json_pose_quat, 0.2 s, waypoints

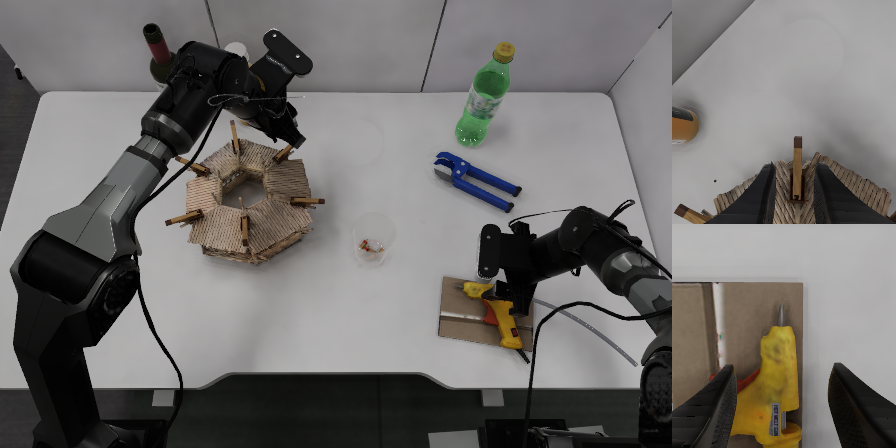R 260 -259 79, 6 31 -95, 99 -17 1, 49. L 463 74 218, 36 -26 -90, -72 -69 -9, 21. Camera -5 -8 859, 42 0 -91, 1 -100 0
{"right": {"position": [0.260, -0.259, 0.079], "rotation": [0.100, -0.754, -0.638, -0.123], "gripper": 0.049}, "left": {"position": [0.463, 0.074, 0.218], "rotation": [0.047, 0.892, -0.391, 0.223], "gripper": 0.021}}

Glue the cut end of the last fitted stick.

{"right": {"position": [0.260, -0.262, 0.091], "rotation": [0.097, -0.756, -0.637, -0.120], "gripper": 0.050}, "left": {"position": [0.464, 0.074, 0.218], "rotation": [0.047, 0.892, -0.391, 0.224]}}
